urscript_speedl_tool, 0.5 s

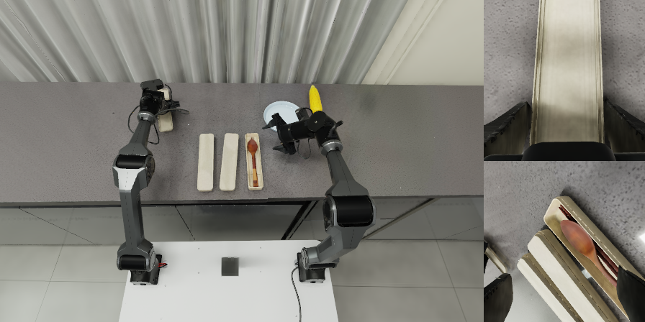R 115 709 514, -56 76 34, 48 63 -62, 74. L -309 802 715, -13 84 52, 97 0 24, 56. Camera 826, 2 86 51, 100 -2 0

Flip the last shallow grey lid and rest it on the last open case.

speedl(in_tool([0.107, -0.056, -0.066, 0.60, -0.05, 0.35]), a=5) # right
rq_move(62) # right
speedl(in_tool([0.024, 0.000, -0.035, 0.00, 0.00, 0.00]), a=5) # left
rq_move(137) # left
